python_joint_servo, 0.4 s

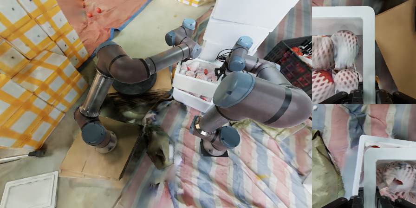R joints 65 -95 119 -114 -90 -6, 437 -429 306, 0 0 -100, 31 95 0, 20. L joints 39 -48 55 -97 -90 -32, 591 -147 304, 0 0 -100, 32 95 0, 20. Camera -181 33 1061, 47 0 -88, 2 -100 1
right.servo_j([1.130, -1.657, 2.086, -1.995, -1.568, -0.111])
right.gripper.move(0.020)
left.servo_j([0.681, -0.831, 0.961, -1.691, -1.571, -0.555])
left.gripper.move(0.020)

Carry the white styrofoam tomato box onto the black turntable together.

right.servo_j([1.129, -1.676, 2.067, -1.960, -1.568, -0.112])
right.gripper.move(0.000)
left.servo_j([0.679, -0.842, 0.941, -1.661, -1.571, -0.557])
left.gripper.move(0.000)
